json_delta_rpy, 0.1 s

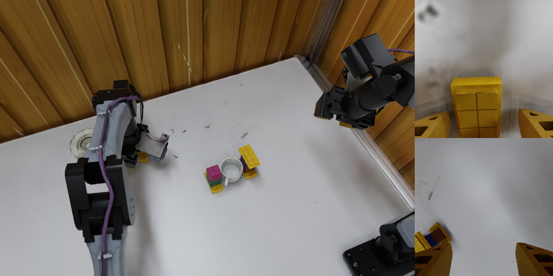R 299 -285 194, 34 3 -94, -54 -81 -22, 49. L 475 182 14, -1 0 -100, -81 58 1, 50. Camera 5 145 803, 49 -19 -85, -36 -93 0

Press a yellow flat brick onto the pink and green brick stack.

{"right": {"position": {"x": 0.8, "y": 0.7, "z": -1.1}, "rotation": {"roll": 0.0, "pitch": -0.1, "yaw": 0.0}}, "left": {"position": {"x": -0.2, "y": 0.1, "z": -0.4}, "grip": 0.53}}
